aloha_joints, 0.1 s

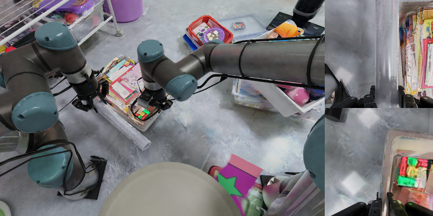R joints 135 -74 107 -122 -90 69, 286 95 110, 0 0 -100, 40 91 0, 12. L joints 39 -132 136 -94 -90 74, 234 307 196, 0 0 -100, 82 -57 0, 39. Camera -106 7 761, 52 9 -85, 10 -99 -5
[0.678, -2.304, 2.372, -1.642, -1.570, 1.287, 0.44, 2.363, -1.294, 1.866, -2.136, -1.574, 1.212, 0.13]

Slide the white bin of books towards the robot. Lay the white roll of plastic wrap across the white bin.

[0.678, -2.304, 2.372, -1.642, -1.570, 1.287, 0.00, 2.408, -1.333, 1.921, -2.156, -1.569, 1.285, 0.00]
